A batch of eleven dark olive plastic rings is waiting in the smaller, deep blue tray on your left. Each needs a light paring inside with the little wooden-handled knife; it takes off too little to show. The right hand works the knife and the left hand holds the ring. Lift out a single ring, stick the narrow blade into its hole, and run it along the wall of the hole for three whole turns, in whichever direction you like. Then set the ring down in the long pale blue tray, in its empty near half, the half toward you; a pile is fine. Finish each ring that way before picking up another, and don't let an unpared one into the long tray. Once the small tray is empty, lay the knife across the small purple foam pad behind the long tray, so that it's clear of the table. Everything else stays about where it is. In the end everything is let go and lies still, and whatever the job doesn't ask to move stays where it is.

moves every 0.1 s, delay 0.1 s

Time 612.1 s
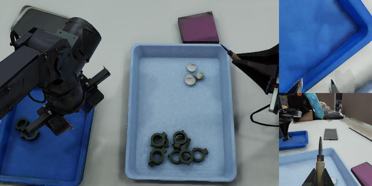C563 R536685359406503533533504594010 L465704341501600504575496566038

L464499503497490501500
L473499502498492501500
L475499501498492501500
L473499501497492500500
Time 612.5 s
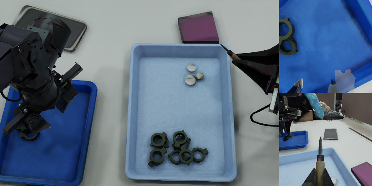C563 R536685359406503533533504594010 L454704342499600501567499574038

L470499501497492501500
L474498500497493501500
L485498499498496500500
L489498499498497500500
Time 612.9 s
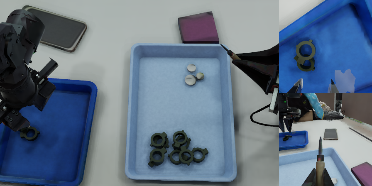C563 R536685359406503533533504594010 L444704343498600499559502581038

L488499500499497500500
L489499500499497500500
L490499500499497500500
L492499499498498500500
